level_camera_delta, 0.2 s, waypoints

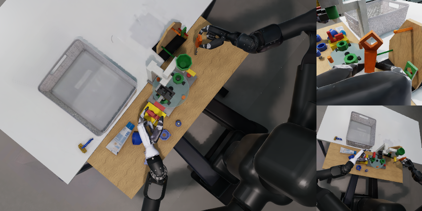R 167 1186 379, -85 34 -40, -39 12 91, 17, tips -30 98 159, -34 136 174, -32 94 110, -52 98 108, -68 101 103. L -11 1158 86, 59 -9 80, -81 1 59, 56, tips -7 103 161, -6 180 165, 9 105 109, 27 109 111, 48 115 108. Camera 1351, 0 99 10, 100 0 0

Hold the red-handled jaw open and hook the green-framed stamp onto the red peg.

R482501505492515495483t500500500i500499500 L500500500500500500505t500500500i500499500l500500500
